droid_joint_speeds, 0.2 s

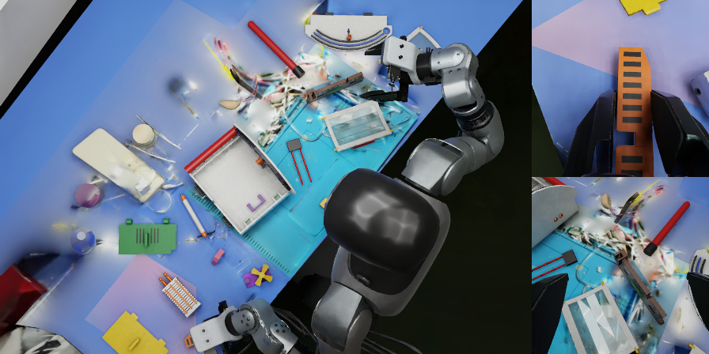R joints 10 -38 -66 -48 15 73 83, 175 -274 196, 72 35 -60, 41 -91 -4, 82. L joints 15 36 6 -29 -73 16 68, 173 323 17, 39 58 -71, 81 -58 -2, 23. Camera 130 154 1206, 10 -15 -98, -84 -55 0

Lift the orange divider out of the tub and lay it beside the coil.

[0.00, 0.00, 0.00, 0.00, 0.00, 0.00, 0.00, 0.00, -0.02, -0.06, -0.07, 0.13, 0.11, -0.06, -0.10, 1.00]
